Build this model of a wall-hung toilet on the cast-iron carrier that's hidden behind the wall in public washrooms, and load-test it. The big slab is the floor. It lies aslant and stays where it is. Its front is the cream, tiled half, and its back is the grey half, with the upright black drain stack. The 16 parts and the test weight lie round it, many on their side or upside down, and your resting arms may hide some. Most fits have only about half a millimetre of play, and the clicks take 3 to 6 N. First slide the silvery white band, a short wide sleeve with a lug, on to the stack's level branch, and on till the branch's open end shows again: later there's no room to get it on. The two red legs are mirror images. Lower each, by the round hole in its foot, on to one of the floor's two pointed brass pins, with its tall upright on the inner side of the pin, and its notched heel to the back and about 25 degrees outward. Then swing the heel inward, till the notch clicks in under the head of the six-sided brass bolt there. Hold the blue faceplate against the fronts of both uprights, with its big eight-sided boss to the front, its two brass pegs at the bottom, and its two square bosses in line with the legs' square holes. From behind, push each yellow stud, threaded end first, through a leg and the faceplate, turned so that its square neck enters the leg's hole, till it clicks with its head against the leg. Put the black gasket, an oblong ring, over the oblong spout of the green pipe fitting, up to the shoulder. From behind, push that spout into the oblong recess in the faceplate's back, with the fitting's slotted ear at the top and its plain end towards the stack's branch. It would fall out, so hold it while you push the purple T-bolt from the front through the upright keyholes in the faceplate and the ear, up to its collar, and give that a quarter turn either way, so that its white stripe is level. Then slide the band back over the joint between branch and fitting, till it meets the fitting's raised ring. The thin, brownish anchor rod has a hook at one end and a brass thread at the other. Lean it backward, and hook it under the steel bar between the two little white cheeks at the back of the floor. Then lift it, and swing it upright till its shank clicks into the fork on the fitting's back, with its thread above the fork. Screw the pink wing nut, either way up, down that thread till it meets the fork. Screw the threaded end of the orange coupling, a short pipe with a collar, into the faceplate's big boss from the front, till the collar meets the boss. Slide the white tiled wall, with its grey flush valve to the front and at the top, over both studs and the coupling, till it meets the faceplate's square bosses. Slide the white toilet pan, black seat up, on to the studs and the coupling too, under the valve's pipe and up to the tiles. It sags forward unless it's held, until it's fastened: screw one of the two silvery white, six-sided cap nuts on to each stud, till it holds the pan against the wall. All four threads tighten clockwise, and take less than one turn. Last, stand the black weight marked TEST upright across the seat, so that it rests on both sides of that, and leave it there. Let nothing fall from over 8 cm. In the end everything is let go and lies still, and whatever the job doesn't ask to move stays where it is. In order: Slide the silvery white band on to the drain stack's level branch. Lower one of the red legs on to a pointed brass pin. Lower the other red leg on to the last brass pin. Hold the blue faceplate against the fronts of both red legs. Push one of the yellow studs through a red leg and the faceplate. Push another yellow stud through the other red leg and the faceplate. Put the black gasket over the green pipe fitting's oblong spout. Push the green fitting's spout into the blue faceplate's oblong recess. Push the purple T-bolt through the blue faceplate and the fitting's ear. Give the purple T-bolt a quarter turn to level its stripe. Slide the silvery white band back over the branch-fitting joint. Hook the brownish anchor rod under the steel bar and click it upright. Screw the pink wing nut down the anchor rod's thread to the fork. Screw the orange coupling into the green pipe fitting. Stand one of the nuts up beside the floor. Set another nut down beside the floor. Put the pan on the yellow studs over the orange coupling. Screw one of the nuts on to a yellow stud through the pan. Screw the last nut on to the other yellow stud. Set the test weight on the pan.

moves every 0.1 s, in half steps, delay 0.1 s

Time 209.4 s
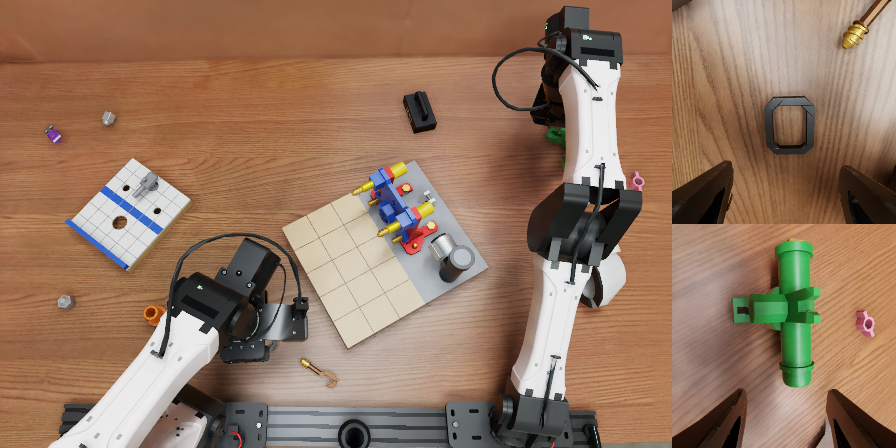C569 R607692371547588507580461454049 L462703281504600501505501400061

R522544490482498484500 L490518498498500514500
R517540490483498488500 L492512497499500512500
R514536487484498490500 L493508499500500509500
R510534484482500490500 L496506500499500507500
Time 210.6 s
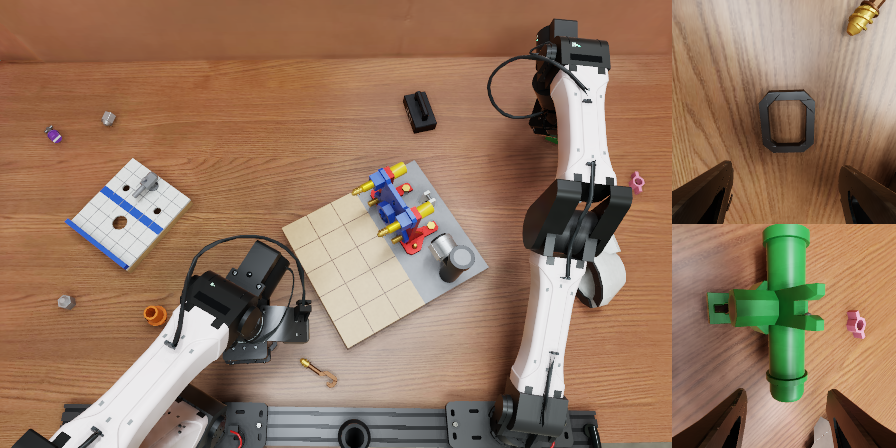C569 R610697370553585500577451459049 L461706281498600499504500400061

R496498502
R496498502
R496498502
R496498502
hold
R510522498501498502500
R521540497
R518532487
R526502488
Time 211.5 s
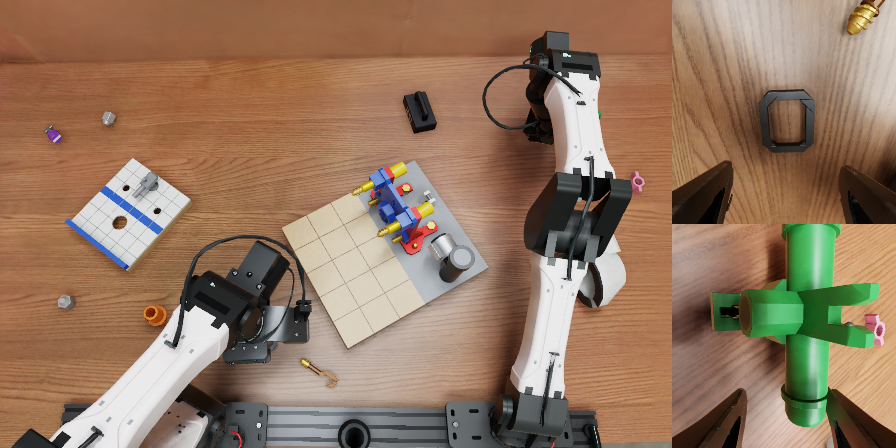C569 R610707370553585498577450461049 L461706280498600499504499400061

R528484498508500503500
R527486501508500503500
R523492498506500504500
R517494499506500504500
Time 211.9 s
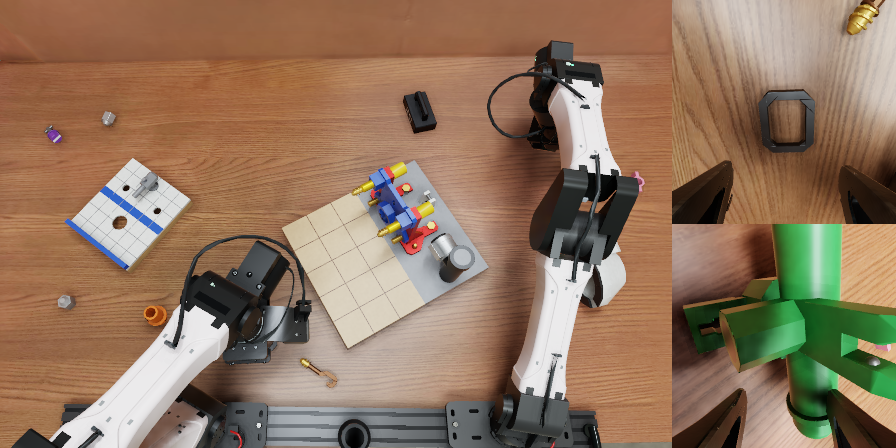C569 R614710369554584498577450461049 L461706280498600499504499400061

R513490501506500504500
R512492501506500504500
R513496501506500504500
R514500498505500506500
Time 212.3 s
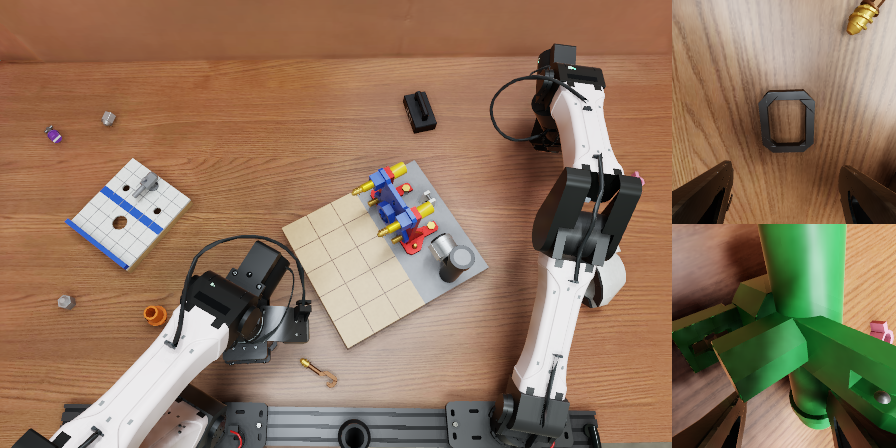C569 R616711370555584499577449461049 L461706280498600499504499400061

R514502496503500507500
R509502496501502508495
R506500495501502508495
R505500496501502508500
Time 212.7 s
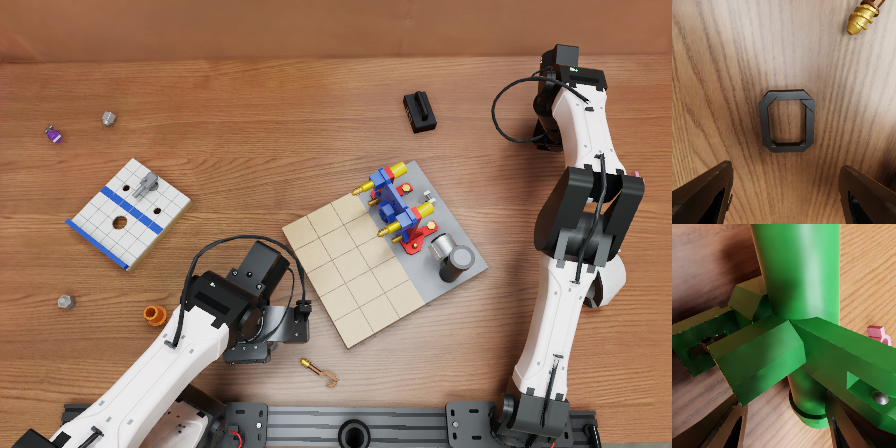C569 R617711370556583500576449460047 L461706280498600499504499400061

R505502496501502508500
R503502497501502508500
R505500496501502508500
R502500499502500505485
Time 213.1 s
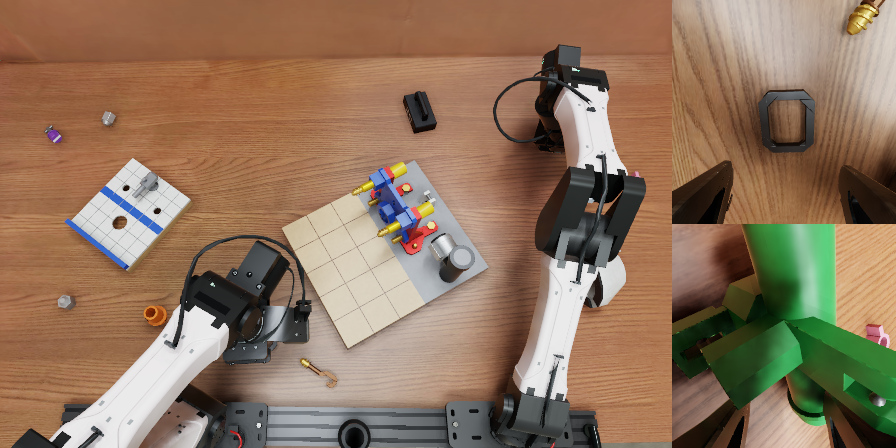C569 R618711369555584499576449460046 L461706280498600499504499400061

R499498503502500504485
R495498502503498501492
R494494505
R497492503
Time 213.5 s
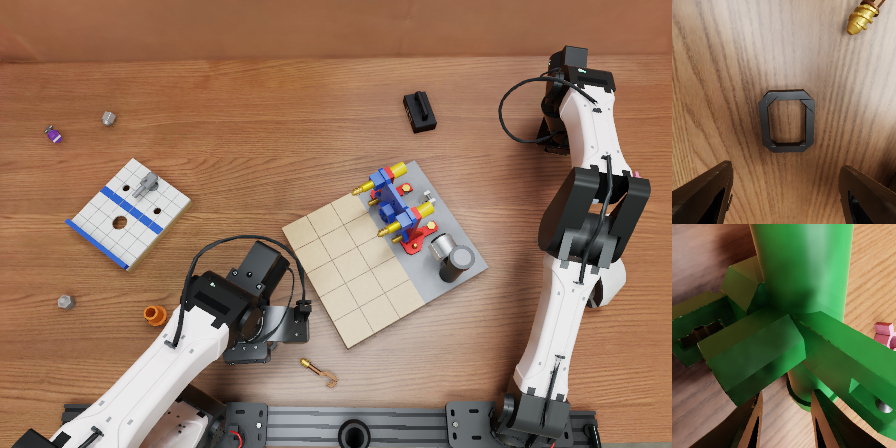C569 R618713369551586499578453459031 L461706280498600499504499400061

R497486503
R497486503501498497469
R501486502501500497469
R501486502503500497491
